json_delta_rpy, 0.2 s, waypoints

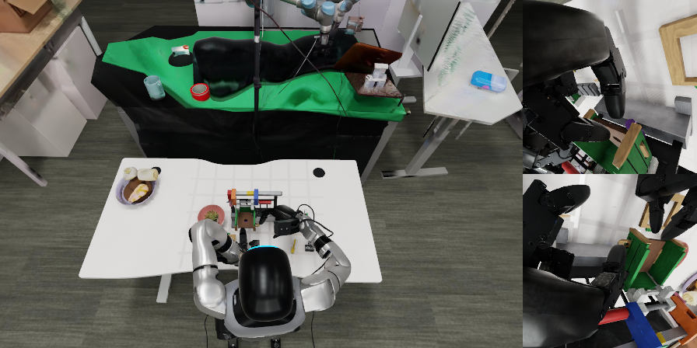R 294 -39 121, -35 57 -74, 76 64 14, 61, tips -10 50 129, -4 123 127, -44 50 62. L 296 59 109, 100 -9 3, -3 1 100, 15, tips -14 -76 124, -12 -100 123, -52 -47 58. Camera -146 11 1138, 57 -3 -82, -7 -100 -1

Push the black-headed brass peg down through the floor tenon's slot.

{"right": {"position": {"x": 0.9, "y": -0.3, "z": 1.1}, "rotation": {"roll": 0.2, "pitch": -0.1, "yaw": 0.0}, "grip": 0.66, "thumb": {"thumb_x": 0.1, "thumb_y": 0.7, "thumb_z": 0.0}, "index": {"index_x": 0.2, "index_y": -0.7, "index_z": 0.0}}, "left": {"position": {"x": -9.7, "y": 1.5, "z": -2.2}, "rotation": {"roll": 0.4, "pitch": 0.4, "yaw": 0.3}, "grip": 0.21, "thumb": {"thumb_x": 0.1, "thumb_y": -0.8, "thumb_z": -0.2}, "index": {"index_x": 0.2, "index_y": 0.6, "index_z": -0.2}}}
